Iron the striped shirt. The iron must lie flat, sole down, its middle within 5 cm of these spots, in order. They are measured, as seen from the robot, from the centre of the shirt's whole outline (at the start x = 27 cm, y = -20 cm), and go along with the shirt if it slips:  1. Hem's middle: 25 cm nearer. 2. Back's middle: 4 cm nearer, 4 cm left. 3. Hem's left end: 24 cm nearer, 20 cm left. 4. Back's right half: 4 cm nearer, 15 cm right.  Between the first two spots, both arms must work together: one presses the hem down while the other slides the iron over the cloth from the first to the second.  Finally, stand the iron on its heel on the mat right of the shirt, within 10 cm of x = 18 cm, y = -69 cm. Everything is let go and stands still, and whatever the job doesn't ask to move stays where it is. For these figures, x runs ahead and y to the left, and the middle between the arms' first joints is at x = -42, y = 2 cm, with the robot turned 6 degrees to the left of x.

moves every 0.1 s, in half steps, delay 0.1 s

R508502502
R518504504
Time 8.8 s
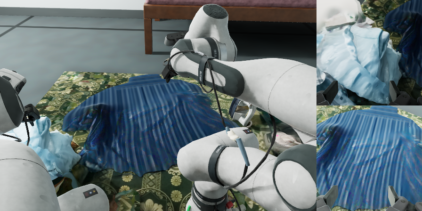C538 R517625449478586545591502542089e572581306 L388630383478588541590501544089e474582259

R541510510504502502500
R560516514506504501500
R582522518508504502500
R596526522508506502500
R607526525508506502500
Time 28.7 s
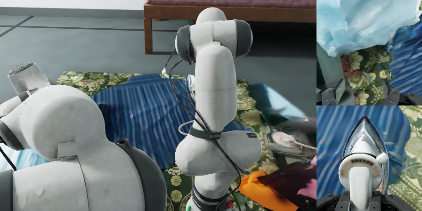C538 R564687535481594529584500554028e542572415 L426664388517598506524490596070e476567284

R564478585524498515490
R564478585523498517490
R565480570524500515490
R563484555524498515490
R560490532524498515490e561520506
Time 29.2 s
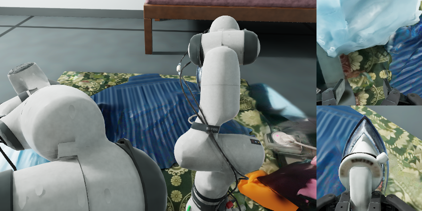C538 R582688551471584545583499555028e554582424 L426664388517598506524490596070e476567284

R558494518521500516490e562518500
R557494506522500515490
R550494501520500514490
R538492498521500516490
R536490494522500515490
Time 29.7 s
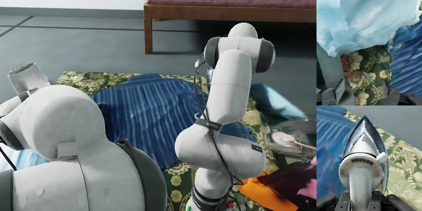C538 R596693550462573556583500556028e567587424 L426664388517598506524490596070e476567284

R532488488524502515490
R526492481524502515490
R520496476526500516490
R519500473526500516490
R521502474525500518490
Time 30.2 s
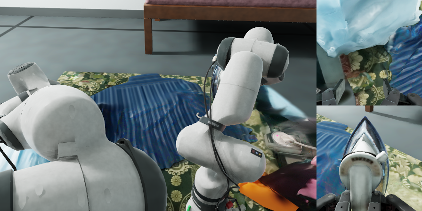C538 R602692546454557569583499556028e576587421 L426664388517598506524490596070e476567284

R521504474525502518490
R519506473523502517490
R519506473522502515490
R515508476518500513490
R515508476516500509490
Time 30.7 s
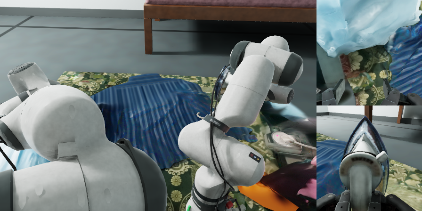C538 R607693539448534578583500555028e585590417 L426664388517598506524490596070e476567284

R516512474510500507490
R516514474505500503490
R512512479
R508508484
R508508488
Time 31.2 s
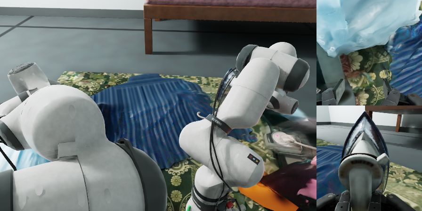C538 R610695534447527580583500555028e590593415 L426664388517598506524490596070e476567284

R508508488
R507508490
R505508489
R505508489
R505508489
R505508489
R505508489
R503508493500500500538
R502506496500500500538
